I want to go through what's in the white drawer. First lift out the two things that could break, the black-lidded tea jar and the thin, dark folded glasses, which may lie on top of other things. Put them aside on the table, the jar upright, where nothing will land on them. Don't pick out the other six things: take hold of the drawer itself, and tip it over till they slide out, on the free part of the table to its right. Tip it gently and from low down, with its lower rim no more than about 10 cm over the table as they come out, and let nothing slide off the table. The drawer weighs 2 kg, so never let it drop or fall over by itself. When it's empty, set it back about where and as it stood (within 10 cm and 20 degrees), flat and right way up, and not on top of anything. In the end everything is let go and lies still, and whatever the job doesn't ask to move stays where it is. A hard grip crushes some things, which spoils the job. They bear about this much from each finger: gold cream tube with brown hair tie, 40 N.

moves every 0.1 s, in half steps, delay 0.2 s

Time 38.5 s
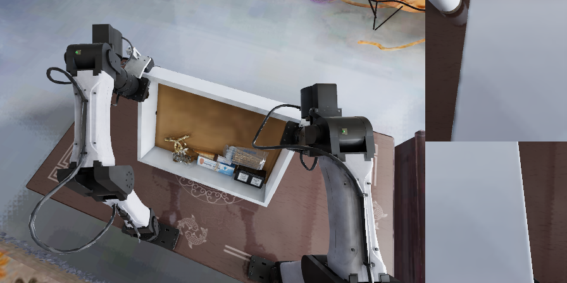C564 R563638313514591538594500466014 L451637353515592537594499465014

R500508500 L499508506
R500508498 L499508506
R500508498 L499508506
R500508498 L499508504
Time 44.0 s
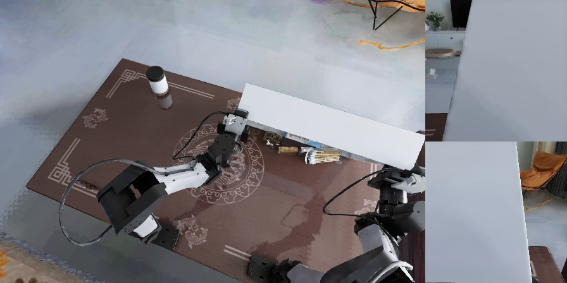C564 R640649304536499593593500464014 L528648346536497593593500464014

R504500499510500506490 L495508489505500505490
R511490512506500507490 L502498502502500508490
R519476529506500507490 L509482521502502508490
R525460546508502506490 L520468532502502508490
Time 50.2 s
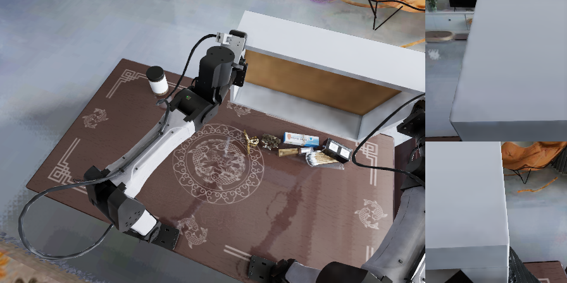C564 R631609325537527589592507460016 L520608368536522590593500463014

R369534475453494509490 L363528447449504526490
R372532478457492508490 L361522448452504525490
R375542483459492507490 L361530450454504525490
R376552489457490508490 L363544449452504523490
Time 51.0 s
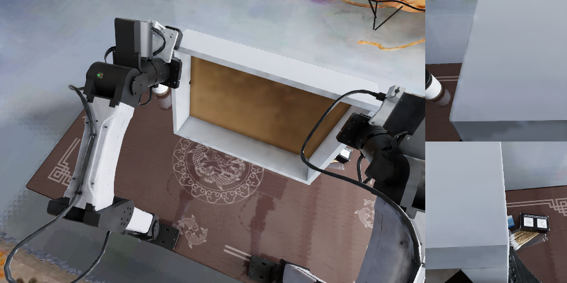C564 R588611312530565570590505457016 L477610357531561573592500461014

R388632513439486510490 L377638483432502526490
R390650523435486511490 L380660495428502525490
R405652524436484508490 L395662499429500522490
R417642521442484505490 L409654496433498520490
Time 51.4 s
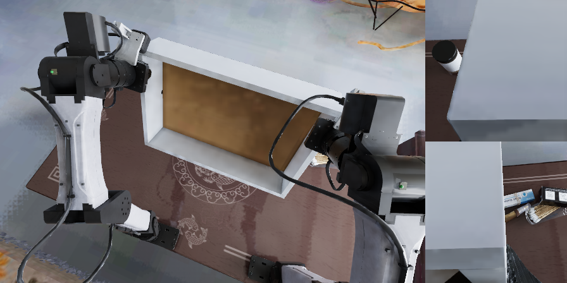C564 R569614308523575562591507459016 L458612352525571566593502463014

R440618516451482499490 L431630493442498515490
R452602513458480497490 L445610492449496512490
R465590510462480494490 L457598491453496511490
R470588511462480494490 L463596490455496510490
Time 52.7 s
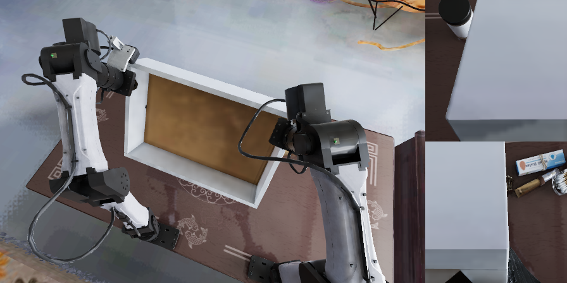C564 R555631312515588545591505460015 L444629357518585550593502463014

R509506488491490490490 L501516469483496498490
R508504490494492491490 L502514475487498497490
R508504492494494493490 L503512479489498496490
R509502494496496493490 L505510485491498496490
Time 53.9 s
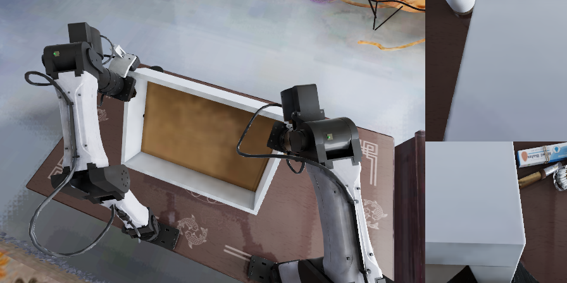C564 R554634311514590541594501466014 L442634352514590540594501465014

R439528485500512500500 L437522492506512501500
R421534477500512500500 L419526488508512500500
R413534471500514502500 L415526487510514500500
R413534479500512502500 L417524496512514497500
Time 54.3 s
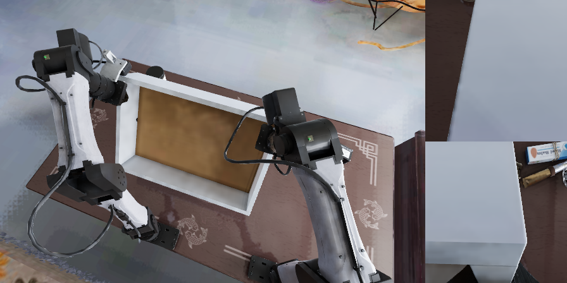C564 R546637311515590541594500467014 L433638350513592537594499467014

R419534486498512502500 L422522508512512497500
R426534500498512500500 L434524525512512497500
R429540512494510501500 L437532539509512496500
R434536523496510501500 L444524550511512495500
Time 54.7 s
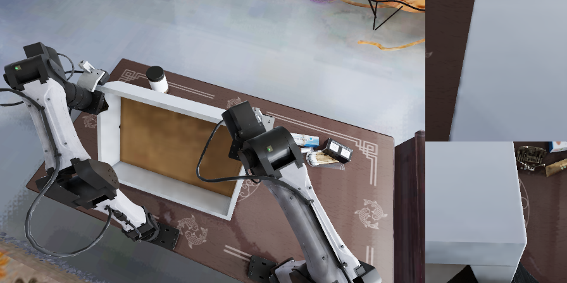C564 R530642308514590542595499469014 L416642345513593536595499469014

R437526531498508500500 L447510555516510496500
R443518538502506502500 L451500565520508497500
R442522544 L453508572521506495500
R459536561504504499500 L468528593521506495500
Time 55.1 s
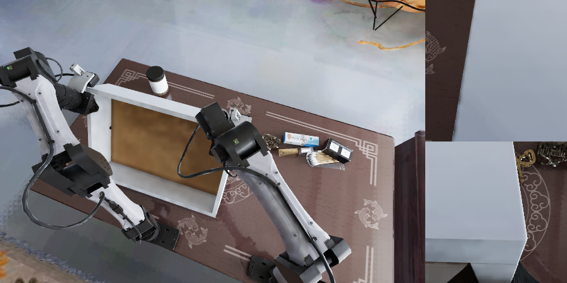C564 R518648313514590541595499469014 L404649349512593534595499469014

R468552577504504499500 L478544612523506495500
R481572588504506501500 L492564627521508493500
R484590602 L498582644523508495500
R488610599499506504500 L502600643519508496500
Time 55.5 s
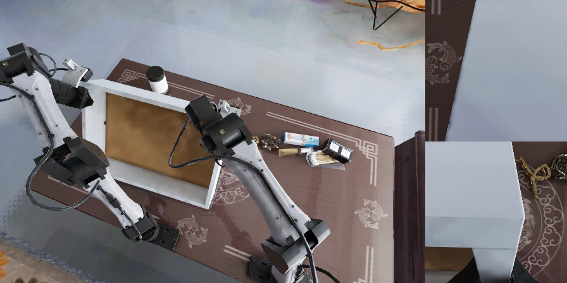C564 R513650322515588545595499470014 L399650357511592537595500470014

R487618587495504505500 L501610631516508498500
R485624569491504506500 L497616612510508500500
R484630557488504509500 L497620595506508501500
R487628542487504507500 L498618580504508501500
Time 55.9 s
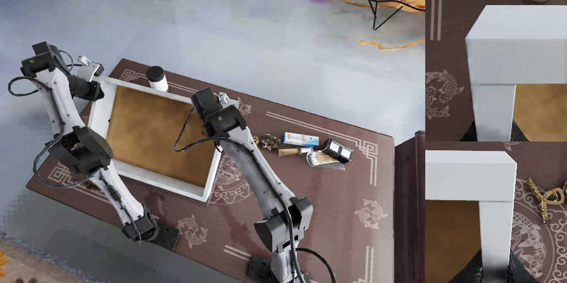C564 R514661336516587547595499469014 L400661372513591540595500470014

R489626531487506507500 L499616568504508501500
R489612517487506505500 L500602553504508501500
R491602506487506505500 L502592543506508499500
R492594500487506505500 L502584536506508499500
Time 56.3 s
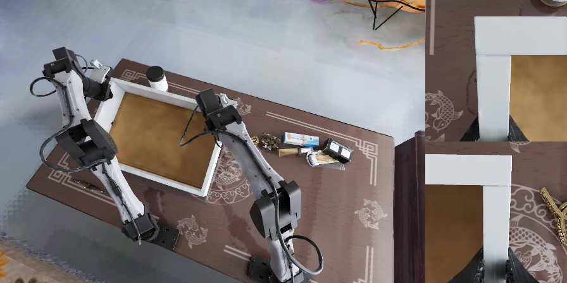C564 R515674345515588546595500469014 L401674381512591540595500469014

R495592495487506505500 L505582532503508497500
R497588488486506503500 L508578525503508497500
R498586484484506502500 L511576520501508496500
R497576480482506502500 L510566516501508496500
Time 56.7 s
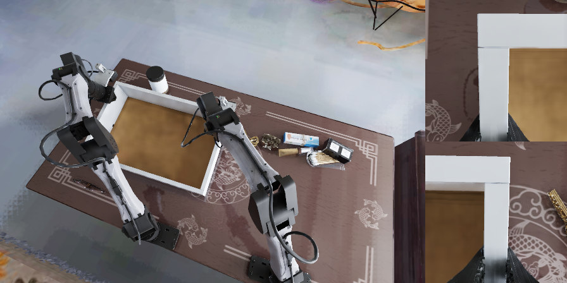C564 R515681347515588546595500469014 L401681383512591539595500469014

R498564482484506502500 L507552515501508496500
R497558480484506502500 L509546512501508496500
R499556480484506502500 L509544512503508495500
R499554480484506502500 L509544512503508495500
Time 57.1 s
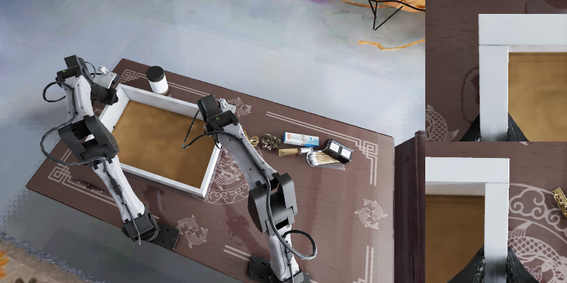C564 R515684347515588545595500469014 L401684384512591539595500469014

R499554480484506502500 L509542512503508495500
R499548480486506501500 L509536512503508495500
R499536480488504501500 L509526510503506495500
R502520483492504500500 L508510508503506497500
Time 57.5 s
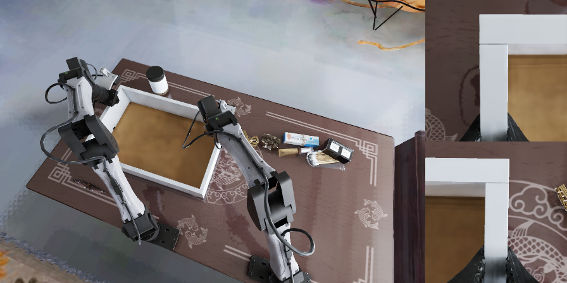C564 R514687347515589543595500468014 L401688384513591538595500468014

R502520483492504500500 L508510508503504497500
R502520483492504500500 L508510508503504497500
R502520483492504500526 L508510508503504497526
R502520483492504500526 L508510508503504497526
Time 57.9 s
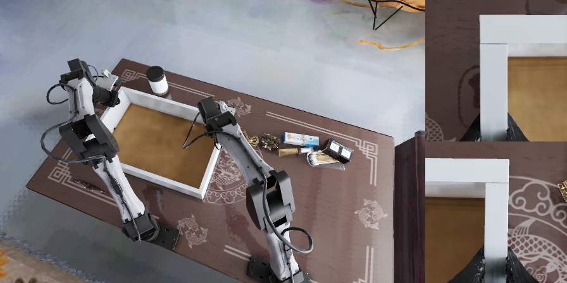C564 R514688347515590542595500468014 L401689385513591538595500468014

R500520482492500500516 L513512501501506496516
R498520482489494498500 L522518489492508494500
R496518484491492498500 L523516484490508494500
R495508489494494499500 L519510485493506495500
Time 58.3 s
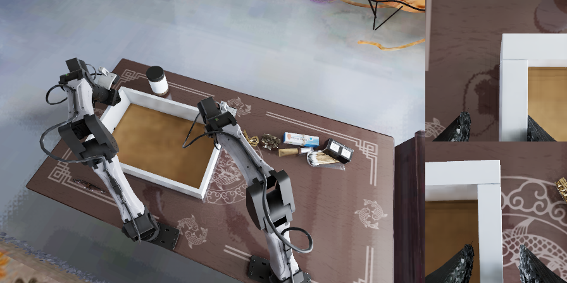C564 R515689346516589542593500463039 L399688388511589543595503469039

R497498480491494498500 L519500475488506494500
R500488471489496496500 L517488465487506495500
R499462459489496496500 L511460457488506494500
R497436451489498496500 L504432456491506496500
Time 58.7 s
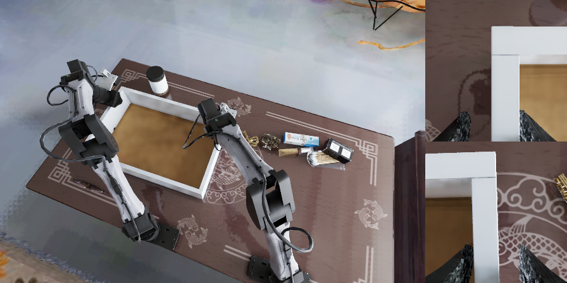C564 R515690346517590541593499463039 L400690386514590541595500468039

R488400449494498499500 L496396458500504500500
R484368450 L486374458
R494354440505498505519 L494372440505500503519
R508356426507500505519 L505356431510500506519
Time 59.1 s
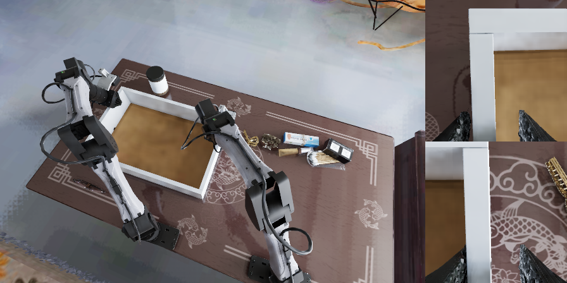C564 R515687341519592535593494465039 L401685381518592536594495466039

R519378424505500503522 L518364426510500506523
R524406427502500502513 L523372429510500506513
R520444442498500498511 L519398447510500506511
R514468456498500498505 L513426458505500505505
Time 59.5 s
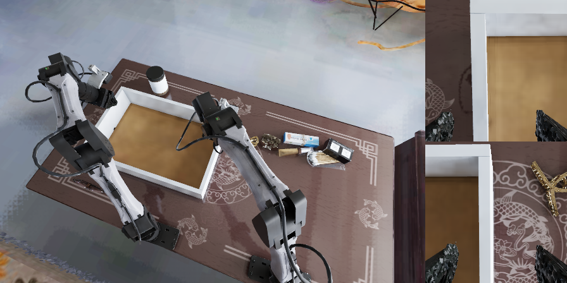C564 R514667333515590540594500465067 L401672374517591537594496466067

R508480472 L507450470
R505482478 L503460477
R504476483 L501460479
R505476485 L502458481505500505500
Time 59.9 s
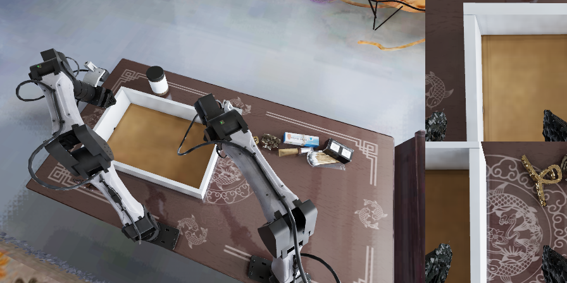C564 R516664329515591539594499466074 L403665370517591538594497466075

R504476483 L500458482505500505500
R505476485 L500458482505500505500
R503480485 L500458484505500505500
R502486489 L501466487505500503500
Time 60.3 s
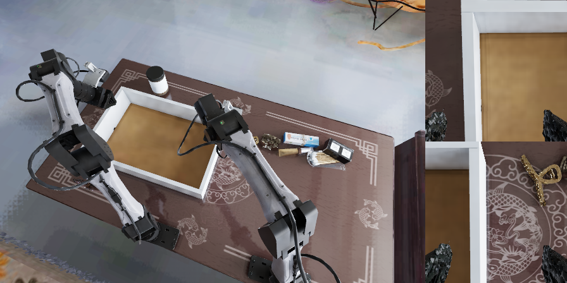C564 R516663328515591540594499466074 L403665369517591538594497466075

R503498495 L501482494
R502504500
R502504502 L498508502
R502504502 L499508504
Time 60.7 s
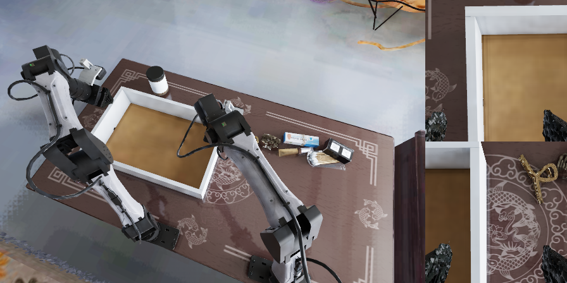C564 R516660327515590540594500466074 L403659367515590540594500466075

R500504502 L497508505
R500504502 L497508505
R500504502 L499506504
R500504502 L499506504
L499506504
L499506504
L497506503
L499506504
L498506502
L498506502
L498506502
L498506502
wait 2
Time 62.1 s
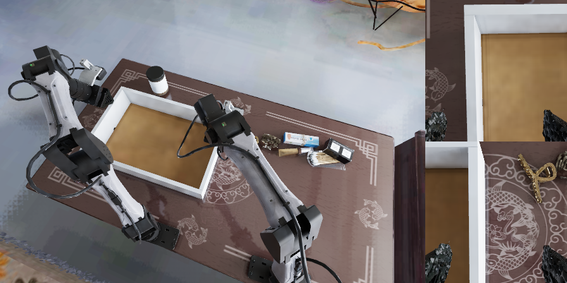C564 R516661326515590540594499466074 L403660367515590540594499466075

hold
hold
hold
hold
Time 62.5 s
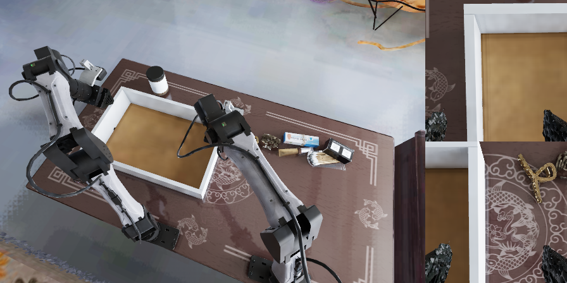C564 R516661326515590540594499466074 L403660367516591540594499466075

hold
hold
hold
hold
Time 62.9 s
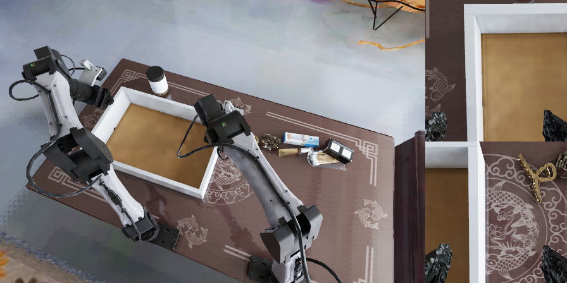C564 R516661326515590540594499466074 L403660367516591540594499466075

hold
hold
hold
hold
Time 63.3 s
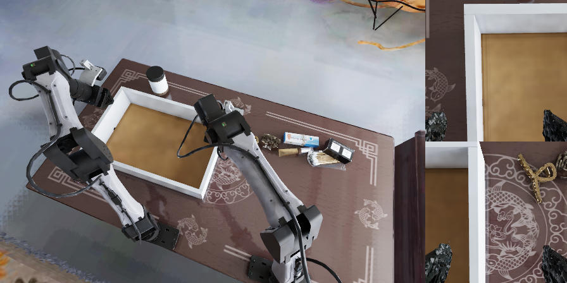C564 R516661326515590540594499466074 L403660367516591540594499466075

done
